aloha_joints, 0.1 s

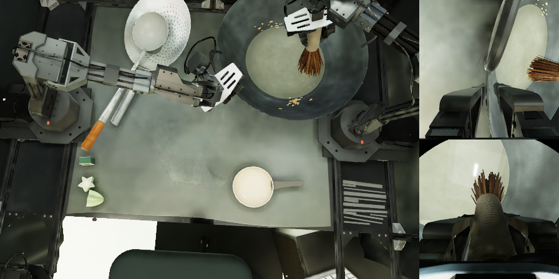R joints -40 -10 15 -11 97 38, 195 -291 218, 1 -25 -97, 23 -94 25, 34. L joints -4 21 -4 37 48 -151, 67 -93 145, 42 -49 -77, 50 -58 64, 10. Camera -284 -27 1012, 22 1 -98, 6 -100 1
[-0.070, 0.373, -0.063, 0.652, 0.839, -2.639, 0.19, -0.699, -0.178, 0.254, -0.188, 1.689, 0.661, 0.62]

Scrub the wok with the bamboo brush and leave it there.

[-0.073, 0.375, -0.061, 0.656, 0.839, -2.650, 0.00, -0.700, -0.201, 0.284, -0.307, 1.519, 0.699, 0.00]
